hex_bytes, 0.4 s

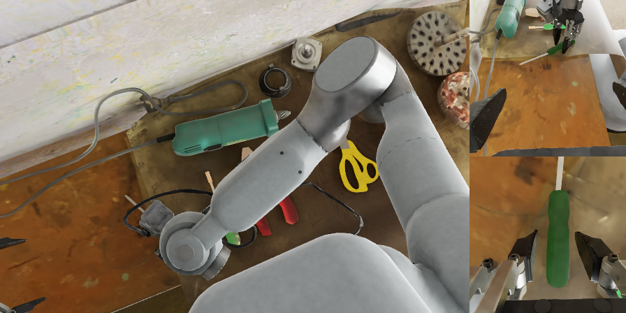R -117 1273 107, -13 99 10, 60 0 80, 41. L -335 1102 42, 72 63 30, 39 0 -92, 100. Camera 1292, 0 98 21, 100 0 0

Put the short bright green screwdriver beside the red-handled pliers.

80A8038058098187EEFFF800800800800800800000
